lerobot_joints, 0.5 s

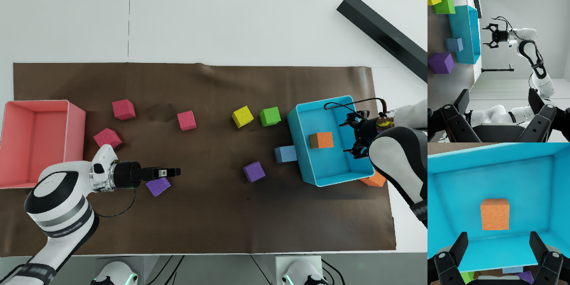R joints -4 7 -4 -114 1 121 80, 578 -472 156, 0 0 -100, -100 -5 0, 88. L joints -39 -2 27 -140 -97 98 49, 461 92 265, 6 -100 -1, 0 -1 100, 88. Camera 477 8 772, 13 -3 -99, 0 -100 3
{"right_j1.pos": -3.5, "right_j2.pos": 6.6, "right_j3.pos": -4.2, "right_j4.pos": -113.8, "right_j5.pos": 0.9, "right_j6.pos": 121.0, "right_j7.pos": 79.9, "right_grip.pos": 100, "left_j1.pos": -38.8, "left_j2.pos": -2.2, "left_j3.pos": 27.0, "left_j4.pos": -139.5, "left_j5.pos": -96.8, "left_j6.pos": 98.2, "left_j7.pos": 49.2, "left_grip.pos": 100}

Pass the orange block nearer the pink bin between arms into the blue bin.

{"right_j1.pos": -3.0, "right_j2.pos": 6.6, "right_j3.pos": -4.5, "right_j4.pos": -113.8, "right_j5.pos": 0.9, "right_j6.pos": 121.0, "right_j7.pos": 79.9, "right_grip.pos": 100, "left_j1.pos": -38.8, "left_j2.pos": -2.2, "left_j3.pos": 27.0, "left_j4.pos": -139.5, "left_j5.pos": -96.8, "left_j6.pos": 98.3, "left_j7.pos": 49.2, "left_grip.pos": 100}
